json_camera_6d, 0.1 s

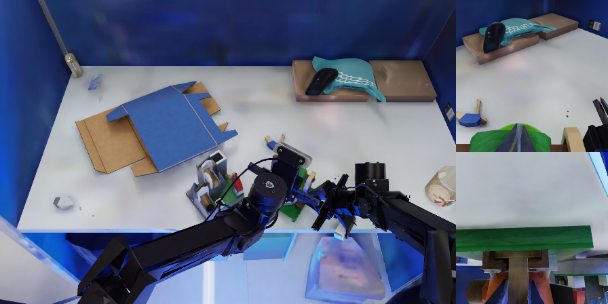R 196 117 903, -60 4 80, -57 68 -47, 13. L 158 31 822, 56 -52 65, 82 46 -33, 0. Camera 854, 0 -57 -82
{"right": {"position": [0.196, 0.117, 0.903], "rotation": [0.558, 0.737, 0.383, -0.571, 0.675, -0.468], "gripper": 0.013}, "left": {"position": [0.158, 0.031, 0.822], "rotation": [0.132, -0.720, -0.681, 0.821, 0.464, -0.332], "gripper": 0.000}}

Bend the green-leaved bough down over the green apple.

{"right": {"position": [0.196, 0.117, 0.903], "rotation": [0.559, 0.736, 0.382, -0.571, 0.676, -0.466], "gripper": 0.000}, "left": {"position": [0.153, 0.027, 0.802], "rotation": [0.144, -0.723, -0.676, 0.817, 0.472, -0.331], "gripper": 0.000}}
